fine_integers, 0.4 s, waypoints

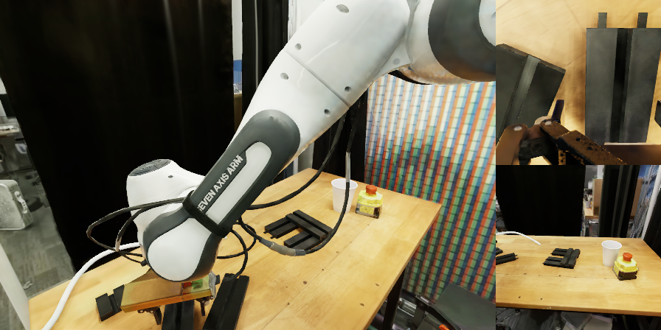R 481 412 18, -2 -1 -100, 40 92 -1, 84. Camera 85 488 494, 78 -51 -35, -56 -83 -4
48078,41189,1784,-6395,-30623,180,8388

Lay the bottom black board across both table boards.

48689,41803,1148,-6448,-30721,12,8406
